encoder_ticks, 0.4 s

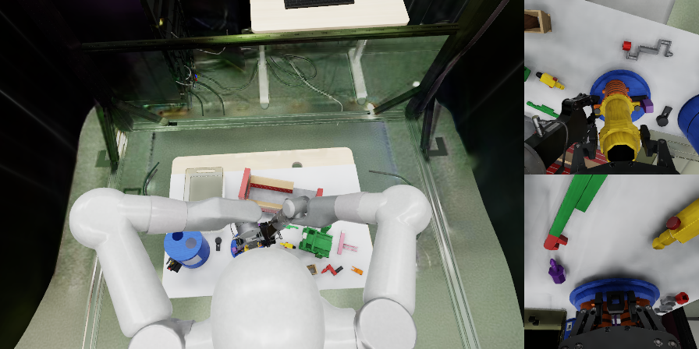R joints 81 22 -127 -84 -132 -8 -31, 330 14 40, -17 47 -87, -94 -34 0, 29. L joints -105 21 123 -114 -10 11 -58, 287 50 168, -1 -1 -100, -30 95 -1, 52. Camera 30 4 1229, 43 -1 -90, -6 -100 -2
2968,2303,598,1095,546,1960,1694,29,858,2292,3448,754,1932,2171,1392,52

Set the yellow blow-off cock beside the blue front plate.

3010,2345,597,1044,552,1935,1684,30,822,2308,3424,740,1902,2160,1362,52
